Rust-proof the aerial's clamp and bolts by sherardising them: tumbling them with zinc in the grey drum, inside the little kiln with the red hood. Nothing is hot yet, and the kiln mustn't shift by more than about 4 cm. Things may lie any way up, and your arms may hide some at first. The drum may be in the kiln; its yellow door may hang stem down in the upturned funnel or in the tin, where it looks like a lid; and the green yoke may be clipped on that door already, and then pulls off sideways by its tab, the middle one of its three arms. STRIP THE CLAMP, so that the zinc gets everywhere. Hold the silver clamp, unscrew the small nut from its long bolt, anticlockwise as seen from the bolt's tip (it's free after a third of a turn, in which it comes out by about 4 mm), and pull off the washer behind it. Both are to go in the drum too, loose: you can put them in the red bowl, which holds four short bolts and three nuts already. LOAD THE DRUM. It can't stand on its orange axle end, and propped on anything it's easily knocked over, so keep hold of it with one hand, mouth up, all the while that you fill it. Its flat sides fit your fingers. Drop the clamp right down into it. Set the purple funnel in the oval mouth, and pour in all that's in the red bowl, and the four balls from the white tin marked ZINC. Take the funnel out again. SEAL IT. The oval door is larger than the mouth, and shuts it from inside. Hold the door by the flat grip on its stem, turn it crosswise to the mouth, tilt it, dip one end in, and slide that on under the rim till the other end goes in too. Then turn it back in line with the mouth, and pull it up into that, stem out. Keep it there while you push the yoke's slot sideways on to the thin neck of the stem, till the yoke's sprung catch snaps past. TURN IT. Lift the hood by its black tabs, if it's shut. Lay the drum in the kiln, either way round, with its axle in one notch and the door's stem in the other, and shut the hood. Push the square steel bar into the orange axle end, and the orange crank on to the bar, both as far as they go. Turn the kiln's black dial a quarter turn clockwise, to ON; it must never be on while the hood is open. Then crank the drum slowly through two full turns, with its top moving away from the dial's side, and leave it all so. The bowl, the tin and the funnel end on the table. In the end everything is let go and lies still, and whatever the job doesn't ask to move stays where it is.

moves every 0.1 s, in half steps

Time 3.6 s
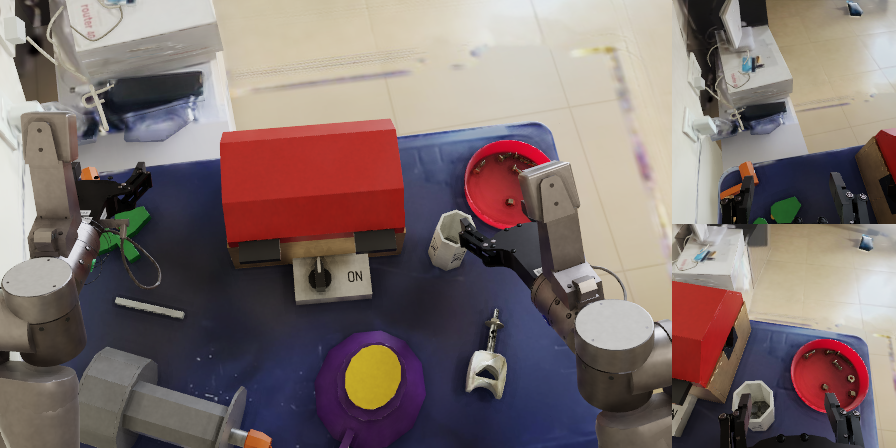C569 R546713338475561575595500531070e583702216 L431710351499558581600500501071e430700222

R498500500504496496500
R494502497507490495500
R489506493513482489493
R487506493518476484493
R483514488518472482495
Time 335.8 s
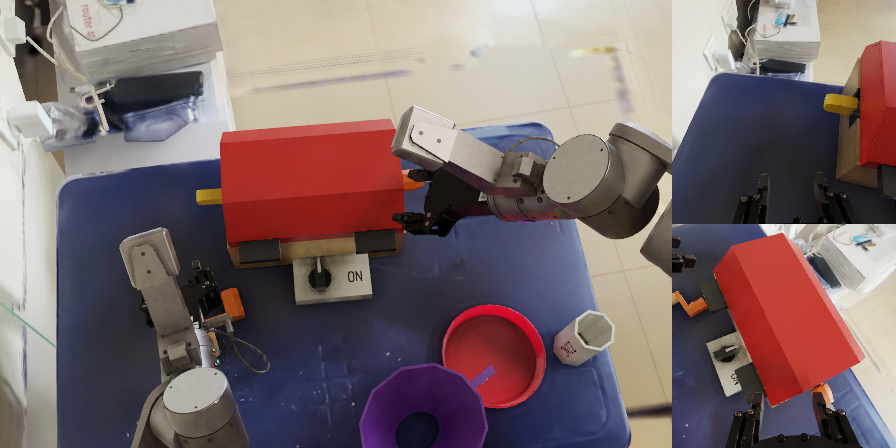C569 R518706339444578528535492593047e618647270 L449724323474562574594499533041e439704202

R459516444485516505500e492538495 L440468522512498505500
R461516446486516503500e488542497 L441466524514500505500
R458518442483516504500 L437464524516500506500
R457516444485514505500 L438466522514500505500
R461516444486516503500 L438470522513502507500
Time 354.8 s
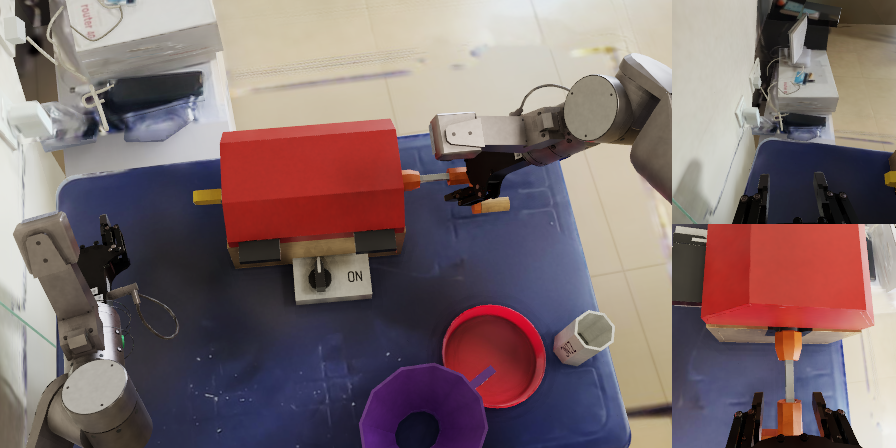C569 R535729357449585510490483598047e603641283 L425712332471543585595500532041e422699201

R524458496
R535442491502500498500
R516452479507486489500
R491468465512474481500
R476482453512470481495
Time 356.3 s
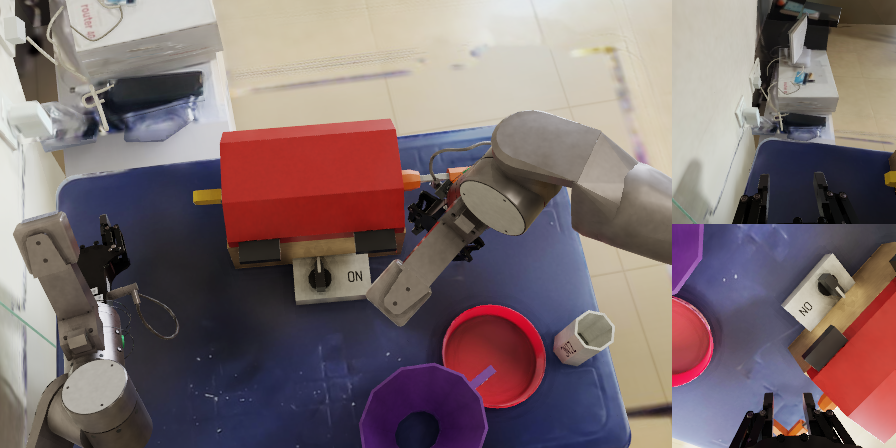C569 R525713328486598515425480563027e603624283 L425712332471543585595500532041e422699201

R476488453514468479495
R474490457514468481500
R472492459512470481500
R463504468514468483500
R454516479513464487500e440474520
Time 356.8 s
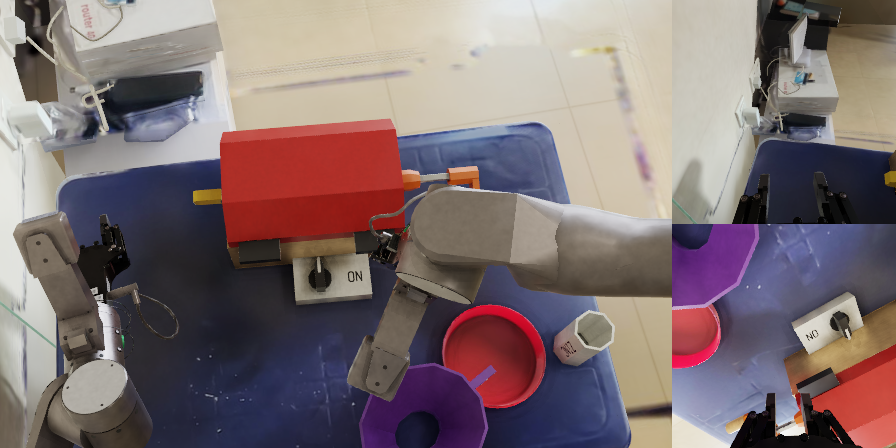C569 R517712319496597524408487536023e594619287 L425712332471543585595500532041e422699201

R448532493511466491500e438486522
R447538507513468495500
R463530506506478499500
R466532503506480497500
R459532510508478499500
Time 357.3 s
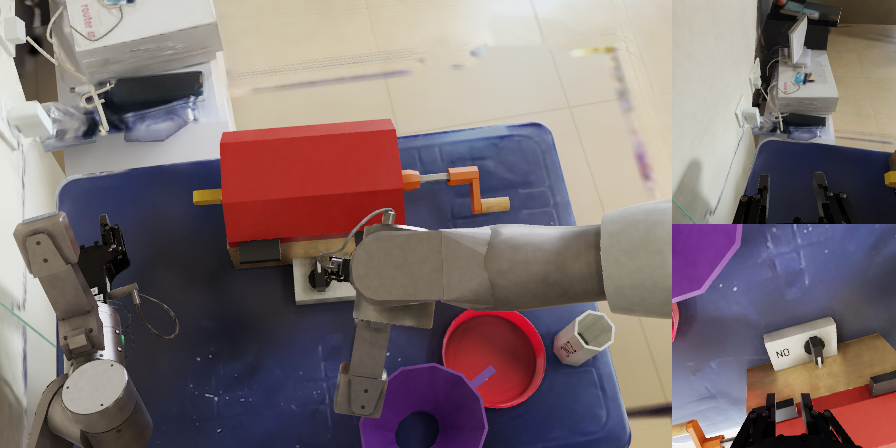C569 R505720321492595532401488511023e582619291 L425712332471543585595500532041e422699201

R461534504506478499500
R481520504504488498500
R486516503502490498500
R481516506504488498500
R481518504504490498500
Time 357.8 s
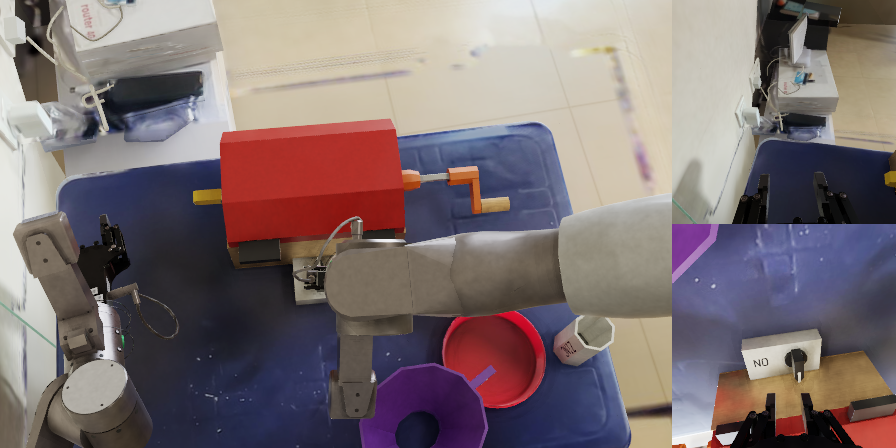C569 R498725322489593534401489499023e576621293 L425712332471543585595500532041e422699201

R486516503502492498500
R490512503502492498500
R490510503502494500500
R490510501502494500500
R492512503502494498500
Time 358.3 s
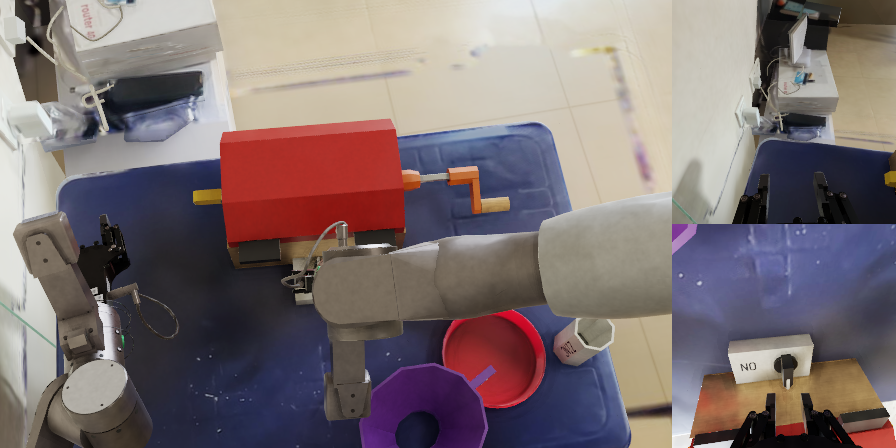C569 R495727322487593535401489492023e572622294 L425712332471543585595500532041e422699201

R494510503502494498500
R496506502
hold
hold
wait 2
R502510504
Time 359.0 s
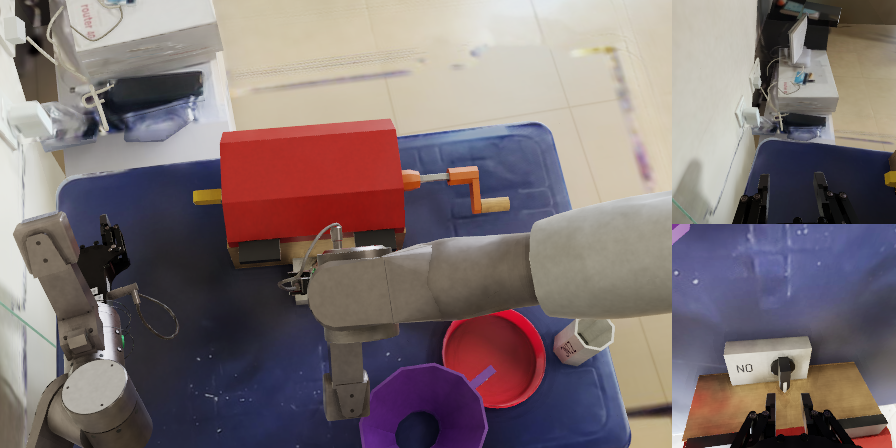C569 R494728323487592536401490490023e571623294 L425712332471543585595500532041e422699201

R503518506
R503528508500498500500
R499532508
R499530506
R500518504
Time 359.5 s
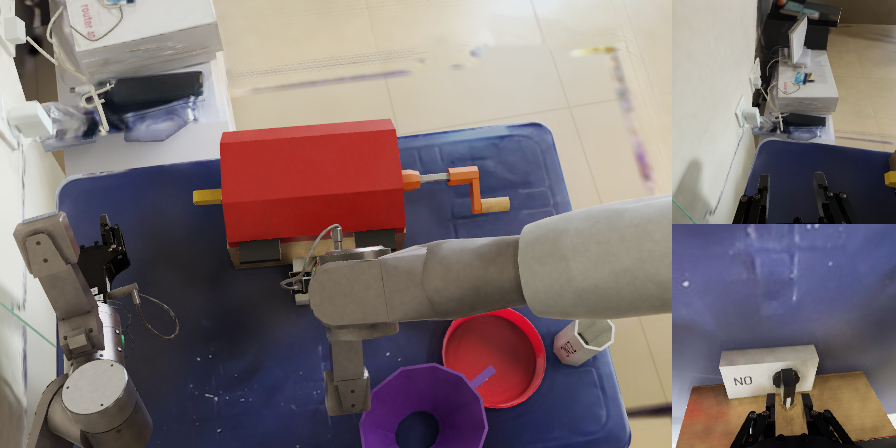C569 R494734325486592536401489489023e569627294 L425712332471543585595500532041e422699201

R500514504
R499514506
R500514504e504520500
R500514504e504520500
R498514504
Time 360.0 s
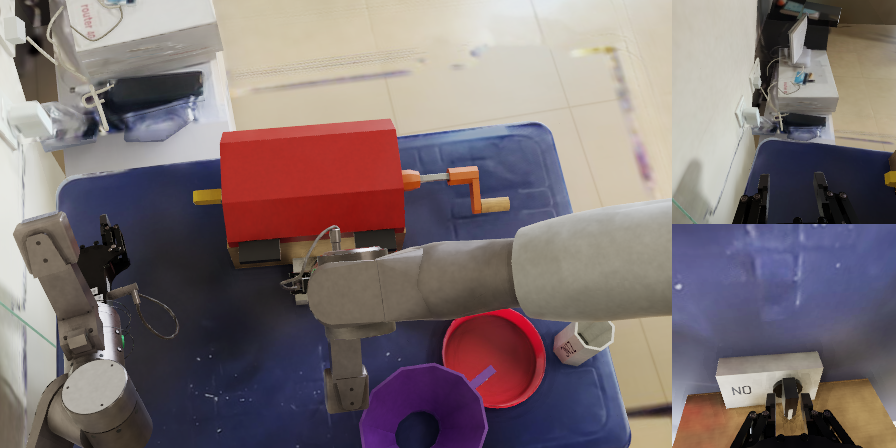C569 R494738326486592536401490489023e569630294 L425712332471543585595500532041e422699201

R497512506
R498506502500500502488
R500502500500500500488
R502502500500500500493
hold
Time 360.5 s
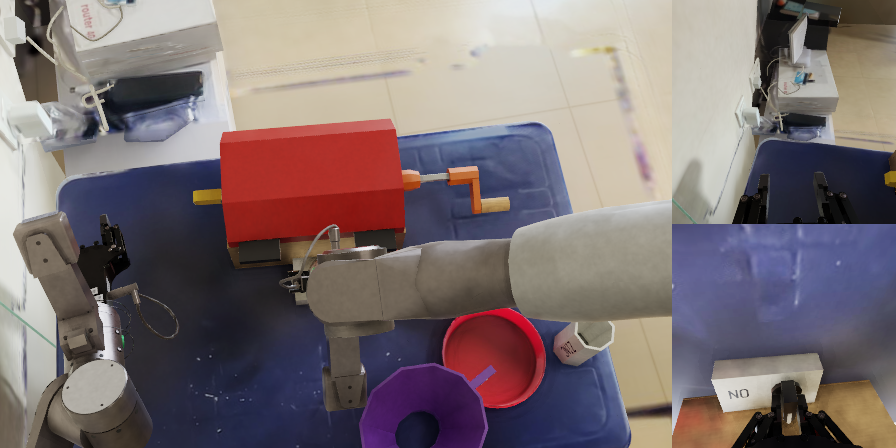C569 R493739326486592536401489489014e569632294 L425712332471543585595500532041e422699201

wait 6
R502500500500506502500
R502500500498512504500
R502500498495524510500
R502500500495532512500
R502500500495534514500
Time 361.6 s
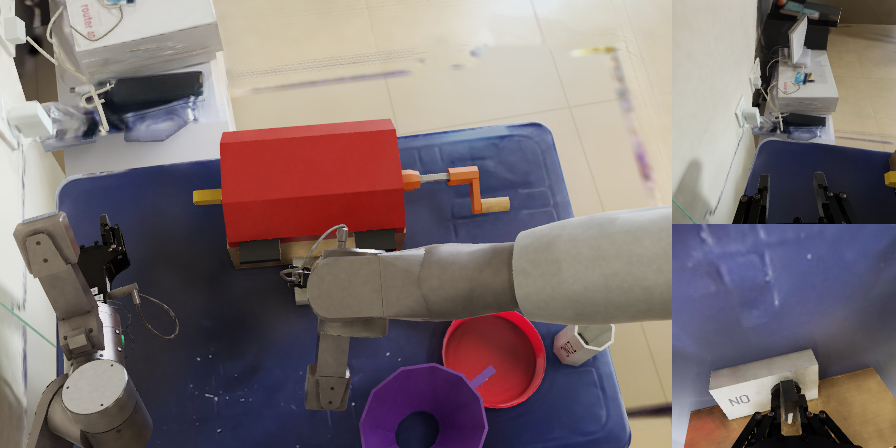C569 R493739327486592536402482508015e570634294 L425712332471543585595500532041e422699201

R502500498495534514500
R502500498495536514507
R502500498495536514500
R500500498495534514500
R500500498493534513500
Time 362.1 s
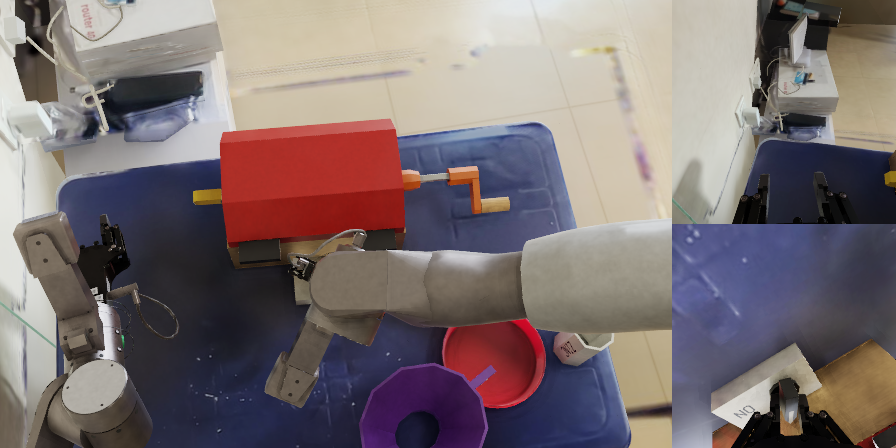C569 R493739327487592536412472539016e573639294 L425712332471543585595500532041e422699201

R500500498493534513500
R500500498495534514500
R500500498495534514500
R500500498494534516500
R500500498494534516500e515538489
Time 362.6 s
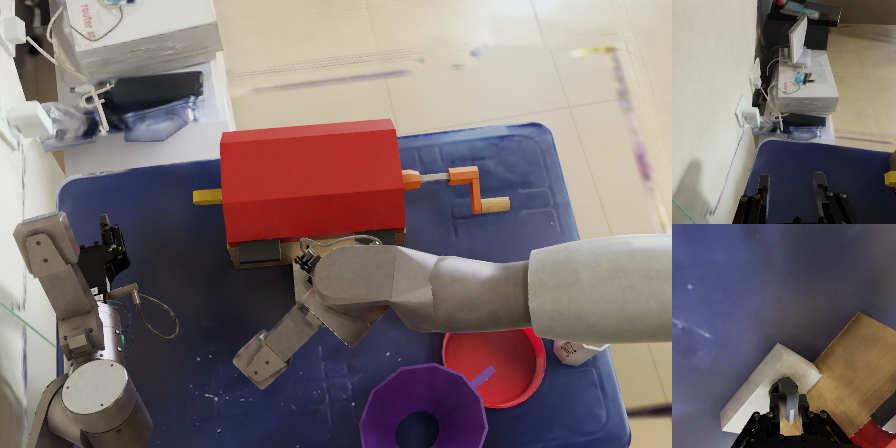C569 R493739327487592536433465566017e576646292 L425712332471543585595500532041e422699201

R500500498495534514500
R498500498493536513500
R498500500495534514500
R498500500494534516500
R498500500494534516500
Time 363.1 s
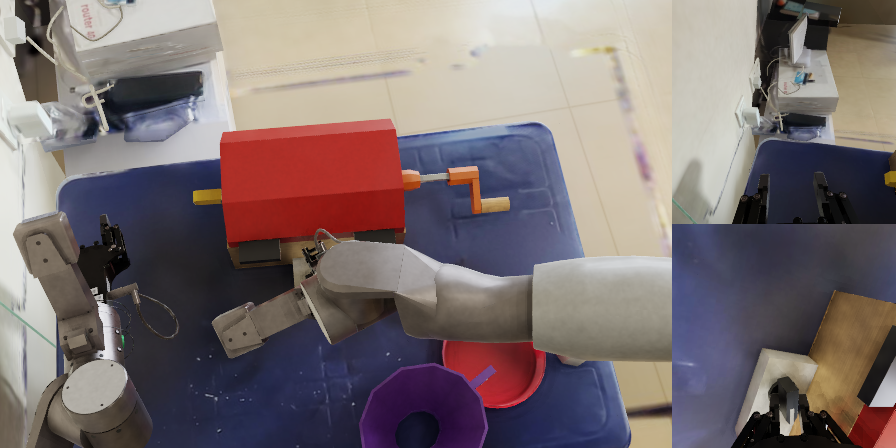C569 R494739327488593536462462585017e578655290 L425712332471543585595500532041e422699201

R498500500495534514500
R498500500495534514500
R498500500494534516500
R498500500494534516500
R498502500497520510514
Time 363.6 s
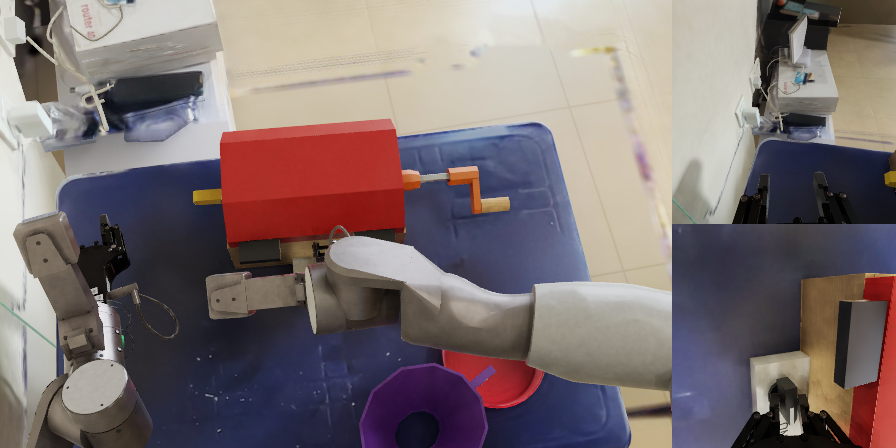C569 R493738327487593536493463593018e579665285 L425712332471543585595500532041e422699201

R500502500500506504505
hold
R502504496
hold
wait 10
R503492494
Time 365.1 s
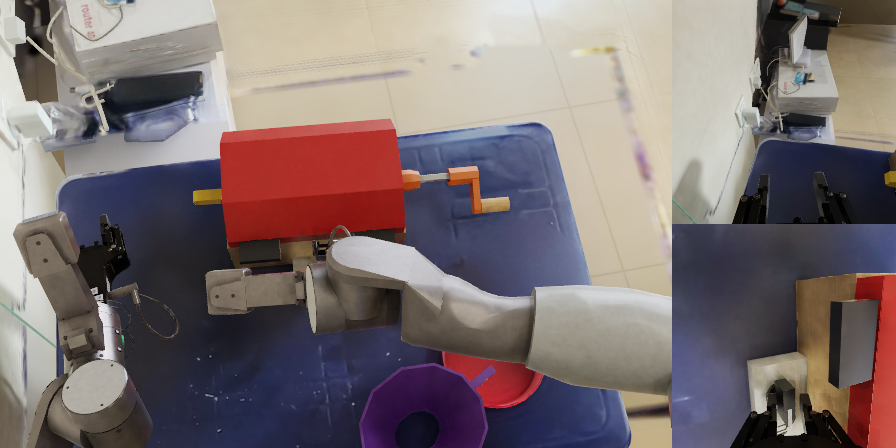C569 R493738326487593536495464593021e579664285 L425712332471543585595500532041e422699201

R505482490
R509458487e502392544
R512438483e502378540
R518416480e507374531
R521402486506498497500
